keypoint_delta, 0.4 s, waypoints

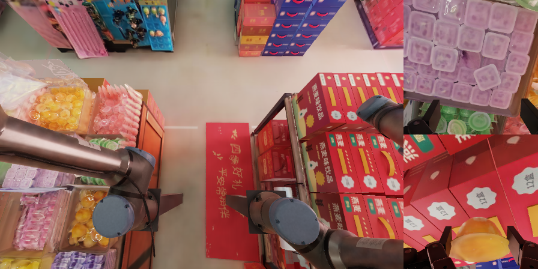R 718 626 306, 21 86 46, -90 0 43, 63. L -829 724 191, 0 100 0, -19 0 98, 88. Camera 1017, -2 95 32, 100 2 0

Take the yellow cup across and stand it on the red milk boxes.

R500500500486500507514500493 L501520504458501481545500518
